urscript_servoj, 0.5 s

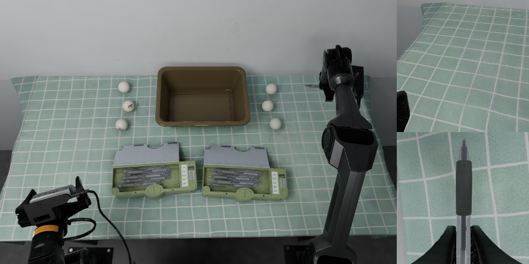R joints -10 142 -129 -15 64 96, 545 -443 77, 26 -30 -92, -95 9 -29, 10. L joints 19 17 -7 -3 22 4, 178 348 182, 86 29 -43, 30 -95 -5, 99. Camera 4 12 871, 42 -2 -91, -2 -100 1
servoj([-0.1687, 2.4732, -2.2453, -0.2698, 1.1188, 1.6709]) # right
rq_move(229) # right
servoj([0.3399, 0.2942, -0.1262, -0.0596, 0.3903, 0.0718]) # left
rq_move(1) # left

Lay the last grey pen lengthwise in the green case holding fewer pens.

servoj([-0.1683, 2.4640, -2.2478, -0.2752, 1.1235, 1.6684]) # right
rq_move(255) # right
rq_move(0) # left
